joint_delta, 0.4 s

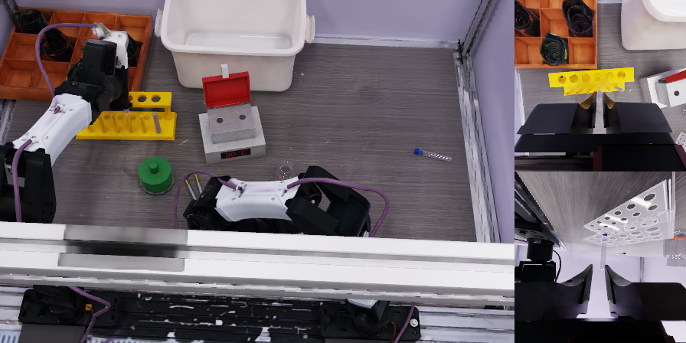R joints 67 110 71 -83 21 -36, 147 -152 89, 14 -57 -81, 95 32 -6, 24. L joints -10 95 71 -20 -5 -6, 439 241 153, 73 -4 -69, -3 -100 2, 10. Camera -391 -88 1284, 50 2 -87, 5 -100 0

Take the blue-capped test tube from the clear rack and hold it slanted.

R496486501496545497499 L500500500500500501490
